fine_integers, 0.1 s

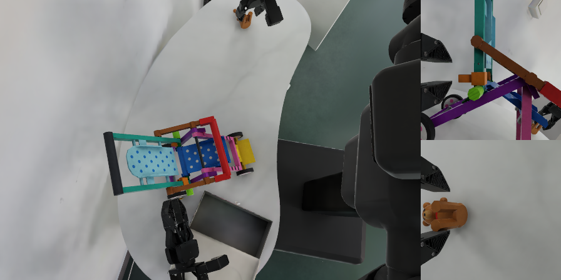R 344 -554 66, 12 -17 -98, 83 56 0, 58. L 437 171 158, 45 -89 0, -52 -26 -81, 29. Camera 329 160 963, 5 -23 -97, -98 -21 0
34360,-55428,6571,13908,26041,-1447,5767,43723,17054,15806,11184,-18392,21399,2902

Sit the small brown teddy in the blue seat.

34474,-55418,6200,13941,26038,-1435,5432,43733,17042,15805,11185,-18404,21396,2920
